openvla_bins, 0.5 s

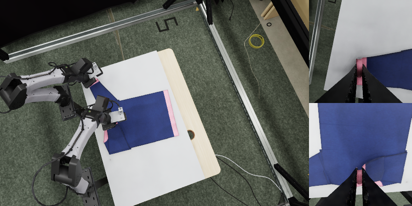R -216 97 1159, 28 18 94, 27 93 -26, 11. L -357 -134 1269, 28 5 96, 55 81 -20, 11. Camera 1218, 0 -24 -97

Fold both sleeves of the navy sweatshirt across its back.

127 127 138 128 129 128 0 128 128 128 128 128 128 0
